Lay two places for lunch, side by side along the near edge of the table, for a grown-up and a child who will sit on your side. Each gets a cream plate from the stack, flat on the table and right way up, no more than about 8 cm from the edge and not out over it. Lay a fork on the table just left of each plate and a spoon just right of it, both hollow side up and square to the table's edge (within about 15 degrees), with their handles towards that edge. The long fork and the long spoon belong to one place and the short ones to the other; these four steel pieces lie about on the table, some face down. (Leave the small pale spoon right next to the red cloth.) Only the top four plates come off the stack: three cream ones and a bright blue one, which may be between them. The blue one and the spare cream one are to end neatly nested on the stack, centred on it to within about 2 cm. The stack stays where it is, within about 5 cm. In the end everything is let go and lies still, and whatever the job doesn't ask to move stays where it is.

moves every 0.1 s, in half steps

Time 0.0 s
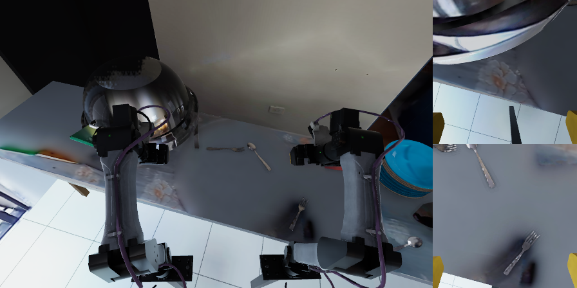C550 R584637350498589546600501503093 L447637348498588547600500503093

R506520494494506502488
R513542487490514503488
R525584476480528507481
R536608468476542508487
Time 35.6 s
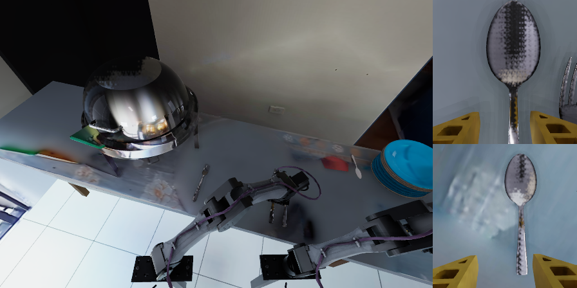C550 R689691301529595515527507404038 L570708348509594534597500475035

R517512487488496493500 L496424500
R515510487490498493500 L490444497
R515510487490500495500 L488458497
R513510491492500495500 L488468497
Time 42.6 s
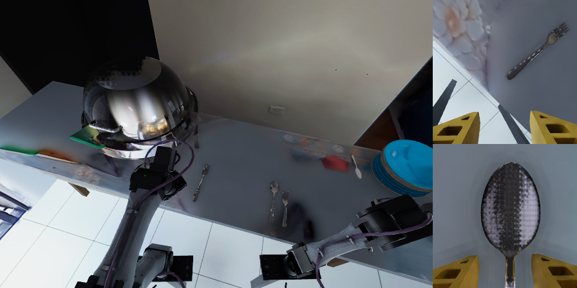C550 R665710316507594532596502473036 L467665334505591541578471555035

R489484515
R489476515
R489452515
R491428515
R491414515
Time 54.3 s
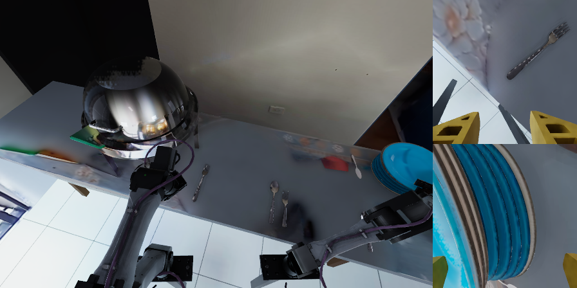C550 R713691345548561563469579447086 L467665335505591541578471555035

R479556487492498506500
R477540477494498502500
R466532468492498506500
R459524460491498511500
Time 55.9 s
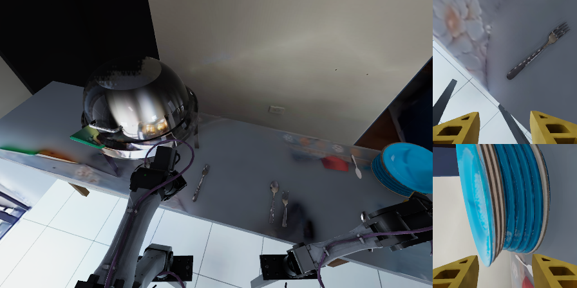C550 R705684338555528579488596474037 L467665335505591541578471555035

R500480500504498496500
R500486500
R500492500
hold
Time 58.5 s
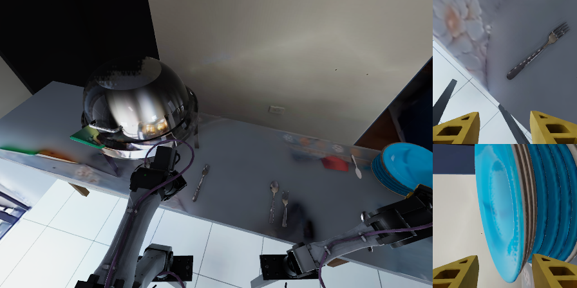C550 R711680345554522581493597479037 L467665335505591541578471555035

R511530513
R506518506
R506502500
R504492498
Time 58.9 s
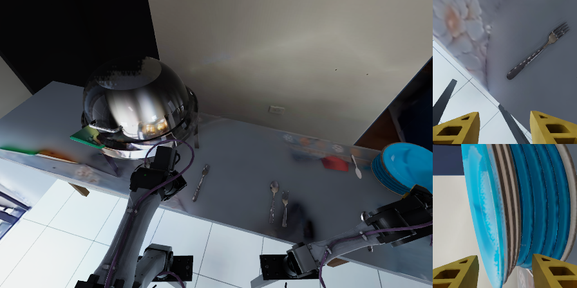C550 R711684346555524580491597478037 L467665335505591541578471555035

R504492500
R502496500
hold
hold
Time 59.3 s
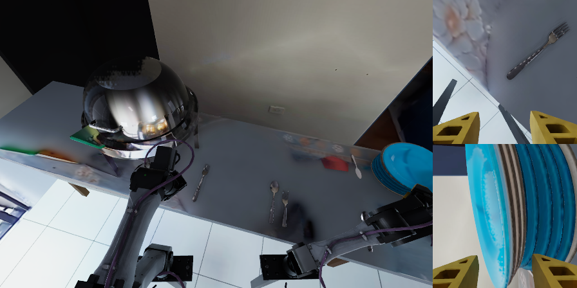C550 R712683346555523580492597478037 L467665335505591541578471555035

hold
hold
R498500500500500500464
R498500498500500500464
R498500498500500500486
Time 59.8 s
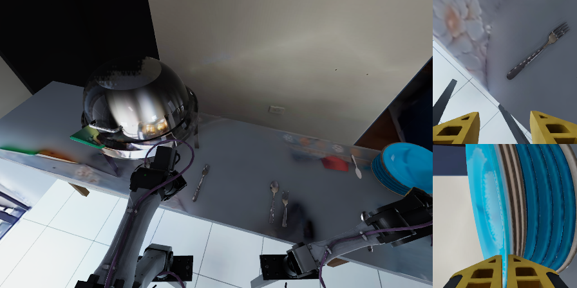C550 R712683346555523580492597478000 L467665335505591541578471555035

R498502500
hold
hold
hold
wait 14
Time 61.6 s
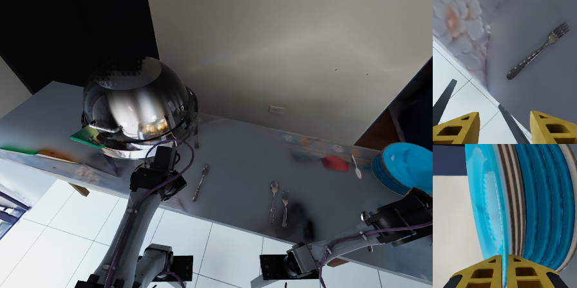C550 R712683346555523580492597478000 L467665335505591541578471555035

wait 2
R500498500500500500540
R500498500500500500540
R500498500500500500540
R500498500500500500517
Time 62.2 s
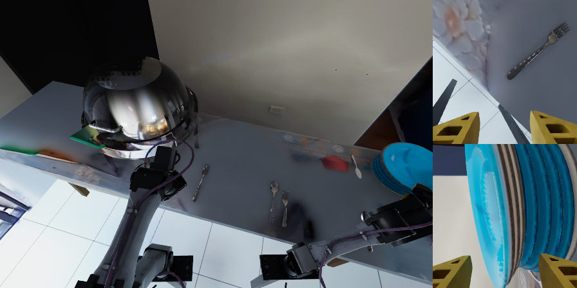C550 R712683346555523580492597478051 L467665335505591541578471555035

R500498500500500500509
hold
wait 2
R502502502490500507509
R502504504481502513509
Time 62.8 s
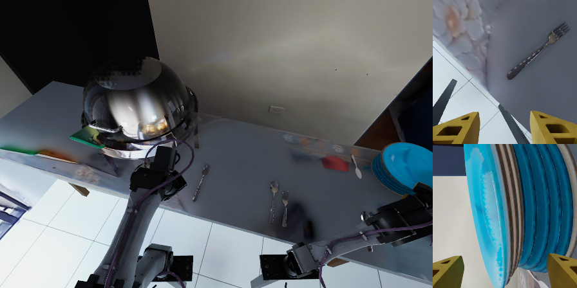C550 R712684346555525580490597477062 L467665335505591541578471555035

R504508508461504524514
R509498513446504531510
R507494514442502534514
R496510506440502538510
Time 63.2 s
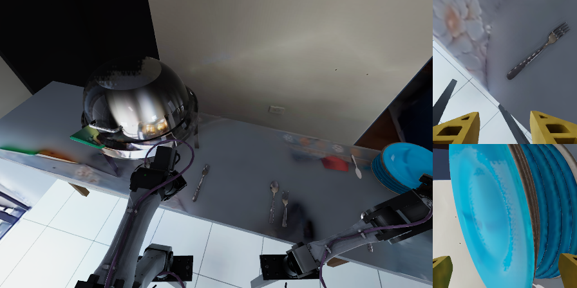C550 R716678350554544572482590460081 L467665335505591541578471555035

R486558495452502537508
R481606489464502534500
R481638489474502532500
R492628497481500523500
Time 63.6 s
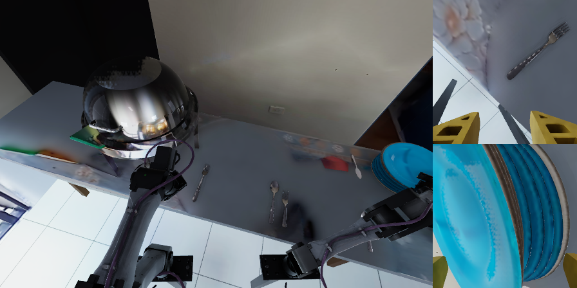C550 R716687350549559564471580448086 L467665335505591541578471555035

R496594502487498513500
R498564506492498506500
R496534496494498502500
R489532487494498502500
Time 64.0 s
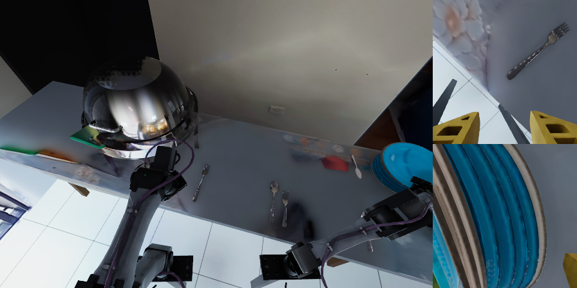C550 R716694351548562563469578446086 L467665335505591541578471555035

R480534473494498502500
R471536460494498504500
R459532453493498510500
R456526443491498515500
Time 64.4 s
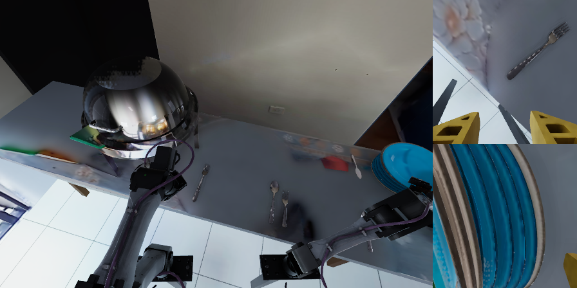C550 R714694350551558564475581447087 L467665335505591541578471555035

R456522439491498517500
R456520437491500517500
R458506441505498510500
R462492444516498503500
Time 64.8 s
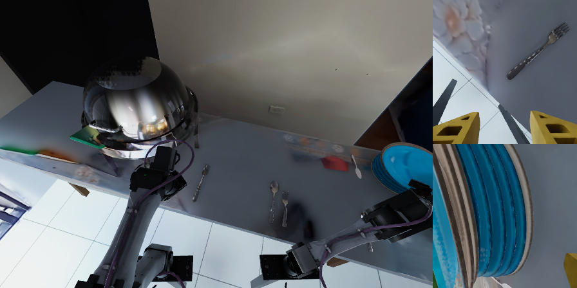C550 R710692346551556566477582448087 L467665335505591541578471555035

R467470448536496492475
R471448454549496481475
R478446463547496481461
R486444473543496481473
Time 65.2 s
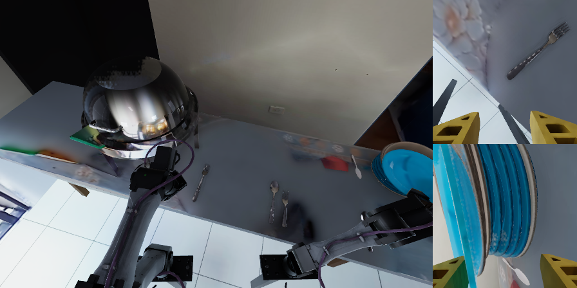C550 R706688341554536576486593466043 L467665335505591541578471555035

R495450484529496486487
R497462486518498493500
R499472486510498497500
R497482486
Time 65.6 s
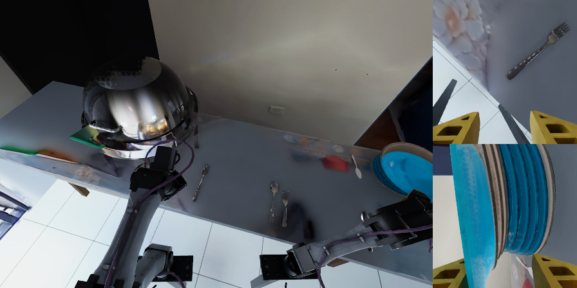C550 R706684340555527579489596474037 L467665335505591541578471555035

R497480486
R499482486
R499482488
R499484492
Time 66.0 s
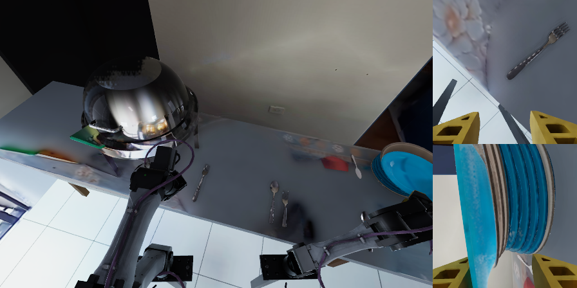C550 R706684339555526580489596475037 L467665335505591541578471555035

R498486496
R498486500
R498488504
R498492504
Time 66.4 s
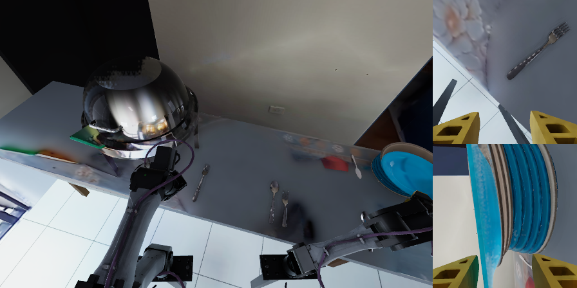C550 R706682338555525580490597476037 L467665335505591541578471555035

R500498504
hold
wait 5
R496492500492500504500
R492486497487500509500
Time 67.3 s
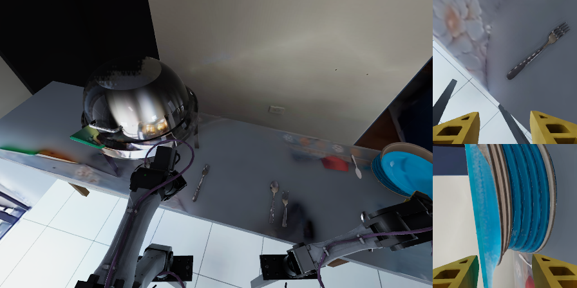C550 R705683338554528579488596475037 L467665335505591541578471555035

R492478495483502509500
R496470494482502505500
R502480494486504503500
R504496494488504503500
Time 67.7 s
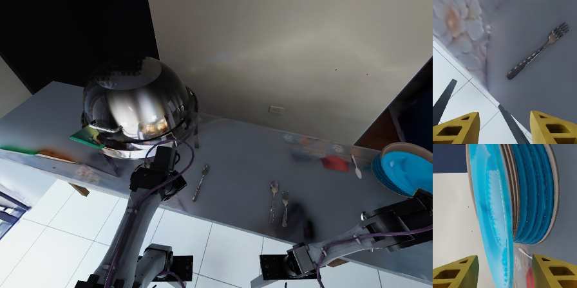C550 R703678338552533579485594470037 L467665335505591541578471555035

R506508496490504503500
R508506497492504501500
R510500497494504498500
R512496497496504496500
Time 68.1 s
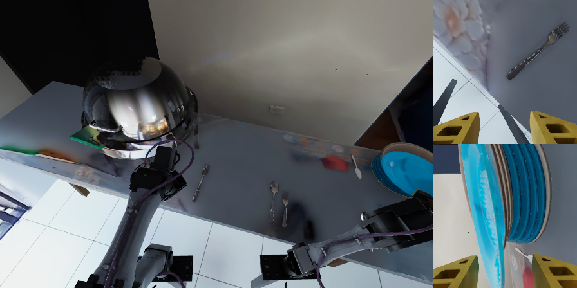C550 R703679337552536578483593468037 L467665335505591541578471555035

R510496499496504496500
R506500500
hold
hold
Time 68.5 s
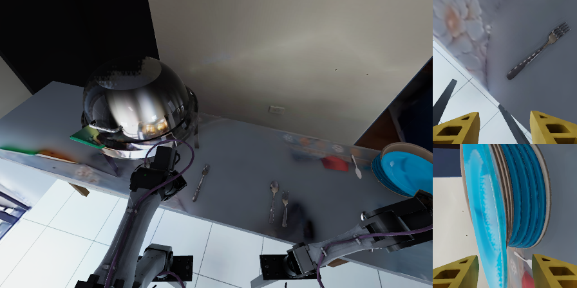C550 R704679336554537576483593467037 L467665335505591541578471555035

hold
hold
hold
hold
hold
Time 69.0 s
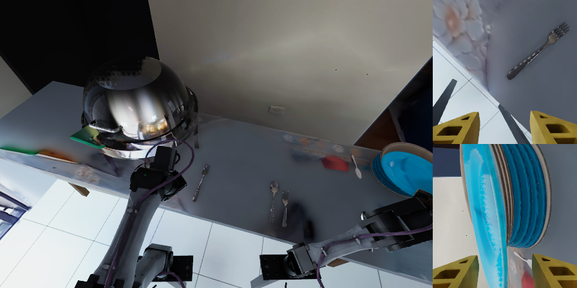C550 R704679337554537576484593467037 L467665335505591541578471555035

R500500500500500500464
R500500500500500500464
R500500500500500500486
R498506498
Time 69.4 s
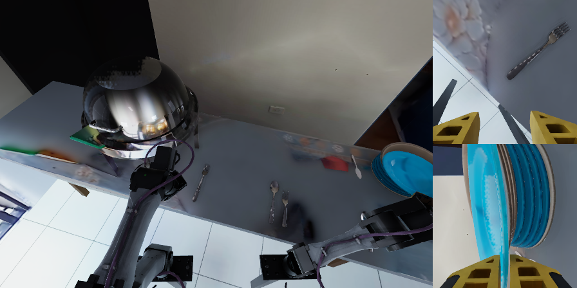C550 R704678337554536577485593467003 L467665335505591541578471555035

R498506498
R498506498
R498506498
R498506498
R498506498
R498506498
R498506498
R498506498
R498506498
R498504498
R498504498
R498506498
R498506498
R498504498
R498504498
R498492496502500500499
R496478496504500500499
R494450492510500495499
R493422490514500493499
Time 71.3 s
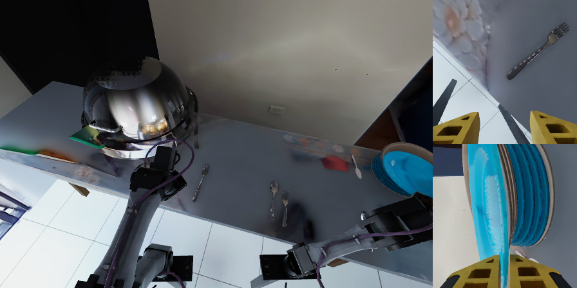C550 R703678337554536576483593468003 L467665335505591541578471555035

R483410487513498491499
R477400481515496485499
R443396458513494481499
R414392439513490481499
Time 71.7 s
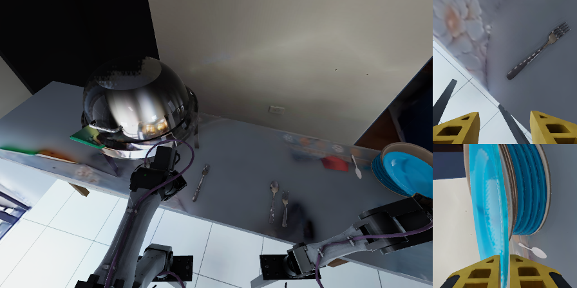C550 R696674332554538575477593470003 L467665335505591541578471555035

R393398421511484481499
R388404415511478479499
R392428409509474477499
R394454403507470482499
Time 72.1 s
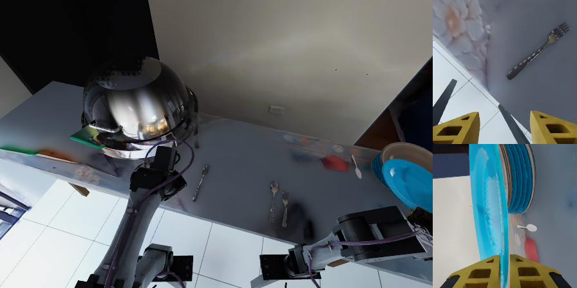C550 R680666315555537575477593471003 L467665335505591541578471555035

R407484398507466486499
R419504395507462488499
R444530401509460487499
R470542410511460487499
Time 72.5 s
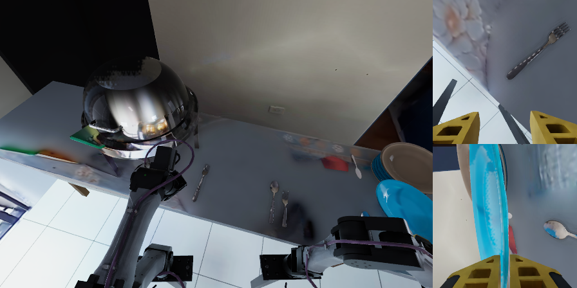C550 R670673293548541577476591466003 L467665335505591541578471555035

R509558423515460487499
R530566432517464487499
R553564447521470485499
R567558458523476483499
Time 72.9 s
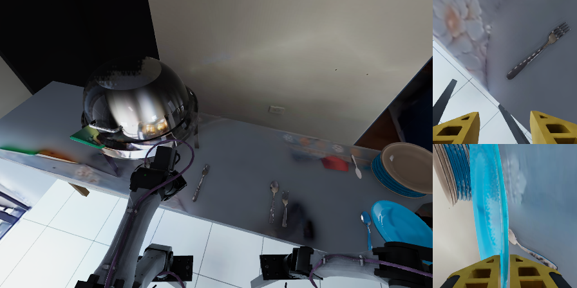C550 R677691279535545582479589460003 L467665335505591541578471555035

R568542474525484484499
R567530484525490486499
R546522495527496490499
R532520500528500492499
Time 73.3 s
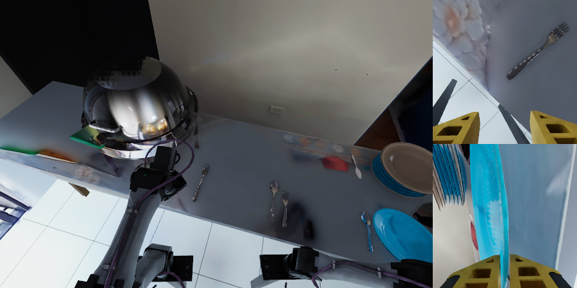C550 R686701276531543585486590459003 L467665335505591541578471555035

R516526505526502494499
R510534505522502497499
R510534503518502497499
R508536501516502497499
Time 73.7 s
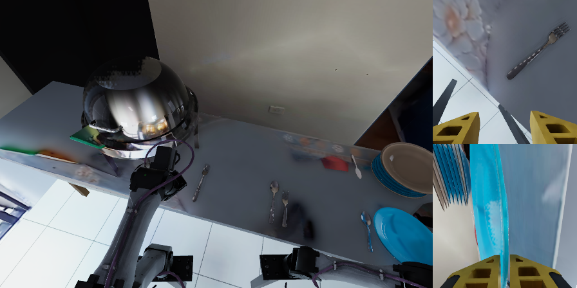C550 R687703276532538587487592464003 L467665335505591541578471555035

R506532502514502499499
R506530500512502499499
R504526500510502501499
R502526500510502501499
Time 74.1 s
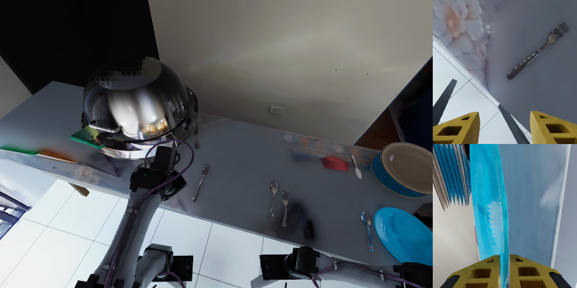C550 R687704276532537587488593465003 L467665335505591541578471555035

R502526500510502501499
R502526500510502501499
R500522500510502503499
R498516500506502504499
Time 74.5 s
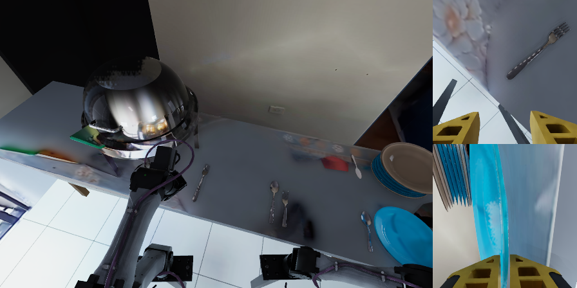C550 R688706277533532589490595469003 L467665335505591541578471555035

R498510498
R498508498
R498508498
R498508498
R498508498
R498508498498500506499
R498508498
R498506498
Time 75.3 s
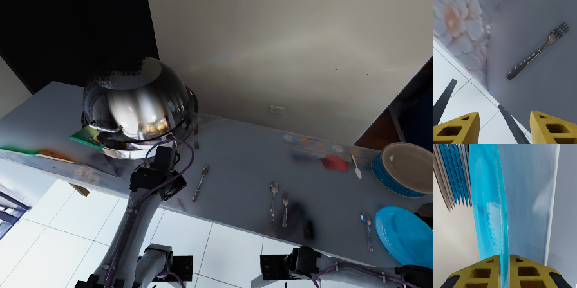C550 R688706277534531589490595471003 L467665335505591541578471555035

R498504498
R498504498
R496504498
R496504498
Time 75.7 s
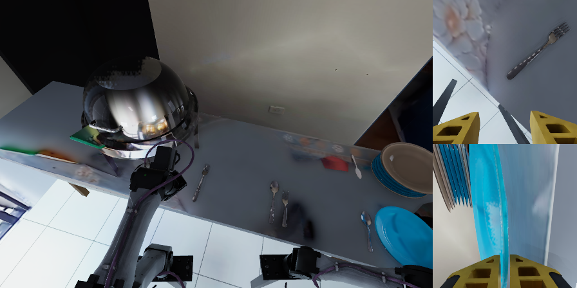C550 R688706277534531589489595471003 L467665335505591541578471555035

R496504498
R496504498
R496506498
R496506500
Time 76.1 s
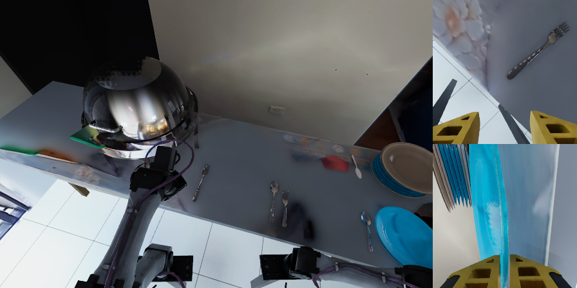C550 R688706277533531589489595471003 L467665335505591541578471555035

R496506500
R496506500
R496506500498500502515
R496506500498500502515
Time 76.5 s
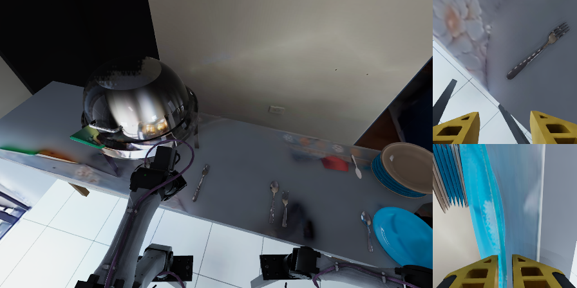C550 R688707276532535588485594468011 L467665335505591541578471555035

R498496502502500498510
R500490506503498492500
R502490506503498492500
R502490506503498492500
R498488494503498492500
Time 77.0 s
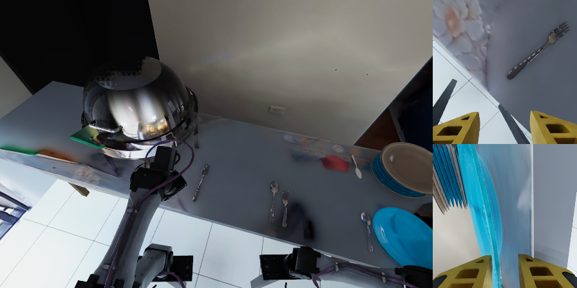C550 R687708276532535588484593468016 L467665335505591541578471555035

R493486480503498492500
R488474465504498494500
R487458453504500494500
R494424464499500488514
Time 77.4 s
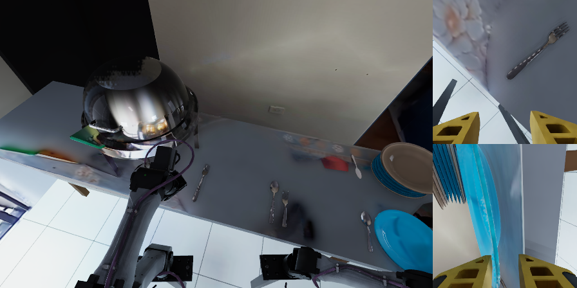C550 R685707272530537588484593467019 L467665335505591541578471555035

R501396486495498480514
R512382535477488455508
R524362569459480426500
R534356600442470400500
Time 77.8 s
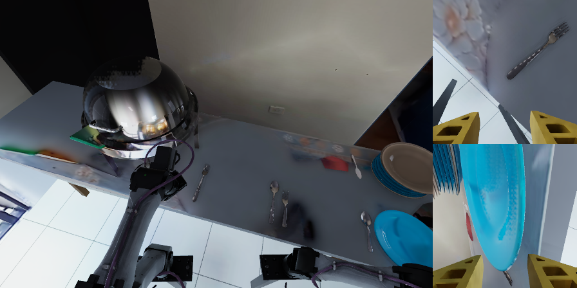C550 R680701277527545585495589454030 L467665335505591541578471555035

R551368609433464384500
R559392602430464378500
R560406596430466378500
R562410594430464376500
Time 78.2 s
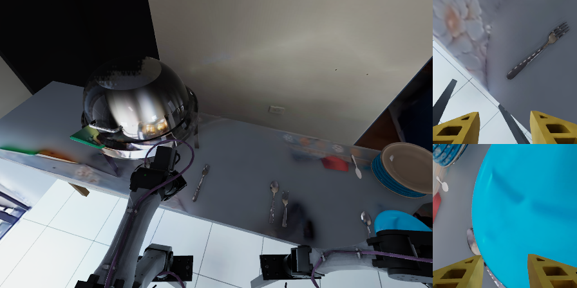C550 R680694295532561573541560432030 L467665335505591541578471555035

R566402596430462370500
R568396600429460366500
R567394602429458366500
R567394604429458366500
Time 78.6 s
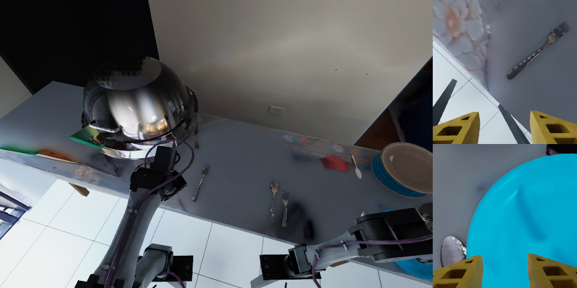C550 R682693312545568558575507434030 L467665335505591541578471555035

R567390606431458364500
R565390608433458364505
R565384612435456364505
R565384614437456364500
